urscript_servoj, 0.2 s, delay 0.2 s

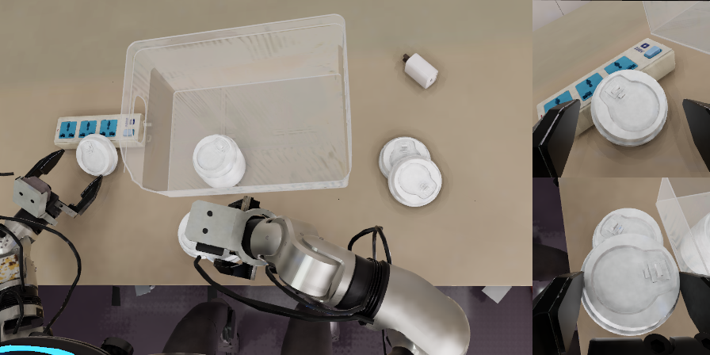R joints -54 -52 38 -35 57 62 27, 220 10 104, 6 70 -71, 99 -11 -1, 70. L joints -14 43 15 33 -19 -15 -52, 322 315 58, 89 -36 -27, -44 -85 -29, 81. Camera 155 -194 705, 24 24 -94, 11 -97 -22
servoj([-0.9406, -0.9103, 0.6700, -0.6052, 0.9931, 1.0839, 0.4732]) # right
rq_move(38) # right
servoj([-0.2506, 0.7578, 0.2610, 0.5830, -0.3262, -0.2618, -0.8990]) # left
rq_move(3) # left

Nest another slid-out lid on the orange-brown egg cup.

servoj([-1.0364, -0.6889, 0.7228, -0.5104, 0.9924, 1.1923, 0.3445]) # right
rq_move(54) # right
servoj([-0.2499, 0.7586, 0.2609, 0.5825, -0.3279, -0.2607, -0.8990]) # left
rq_move(0) # left
